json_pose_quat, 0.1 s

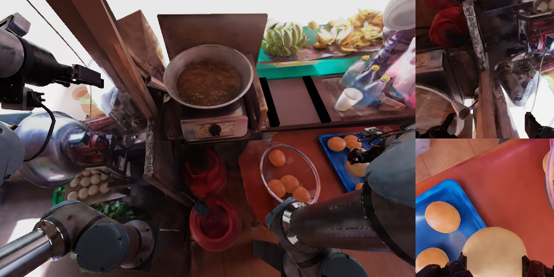R 359 -528 144, 0 1 -100, 25 97 1, 63. L 374 371 513, 49 1 -87, -1 100 1, 88. Camera 73 2 843, 45 9 -89, 11 -99 -5
{"right": {"position": [0.359, -0.528, 0.144], "rotation": [0.001, -0.128, -0.992, -0.004], "gripper": 0.063}, "left": {"position": [0.374, 0.371, 0.513], "rotation": [0.256, -0.002, 0.967, 0.005], "gripper": 0.088}}

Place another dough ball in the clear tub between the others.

{"right": {"position": [0.372, -0.463, 0.137], "rotation": [0.001, -0.023, -1.000, -0.003]}}
